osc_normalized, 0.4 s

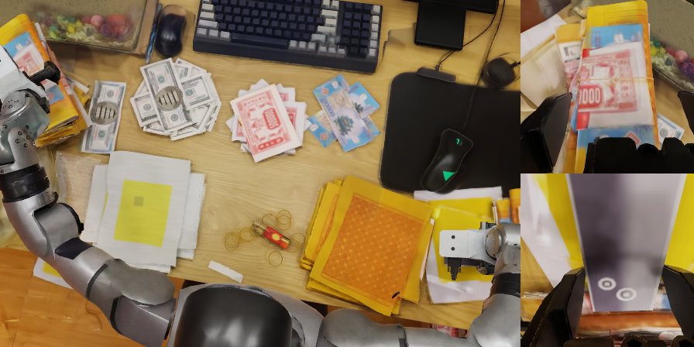R 196 -403 45, -1 -18 -98, 100 9 -3, 54. L 329 447 168, 59 46 -66, 65 -76 6, 81. Camera 80 -8 944, 20 4 -98, 19 -98 0

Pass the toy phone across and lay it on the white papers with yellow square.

[-0.006, 0.049, 0.117, 0.000, 0.000, 0.000, -0.03, 0.000, 0.000, 0.000, 0.000, 0.000, 0.000, -0.99]
